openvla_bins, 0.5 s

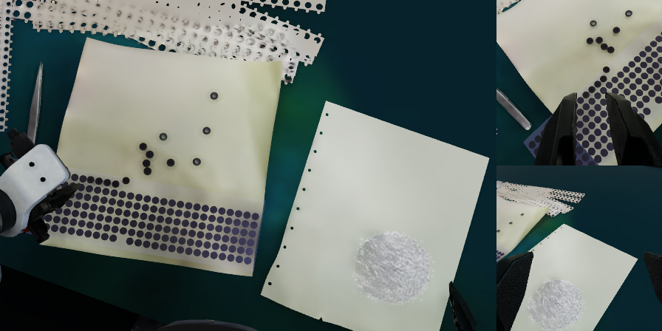R 261 122 777, -32 -83 45, 95 -30 13, 82. L -218 16 877, 46 -28 84, 61 79 -7, 21. Camera 960, 0 -21 -98

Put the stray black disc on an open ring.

128 128 128 128 128 128 255 152 129 157 91 88 176 63
